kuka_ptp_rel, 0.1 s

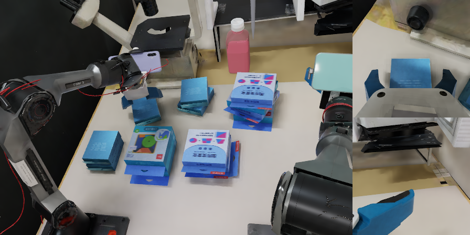R joints -19 61 -18 -13 -23 148, 370 -379 166, 93 -24 -29, -25 -97 1, 128. L joints -27 104 -68 41 43 60, 425 193 49, 54 20 -82, 36 -93 1, 109. Camera -256 -188 761, 62 26 -74, 16 -97 -21

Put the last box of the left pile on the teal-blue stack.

L: PTP_REL {A1 0.05, A2 0.80, A3 1.05, A4 1.44, A5 -1.40, A6 -1.92}
L: GRIP(109.5)
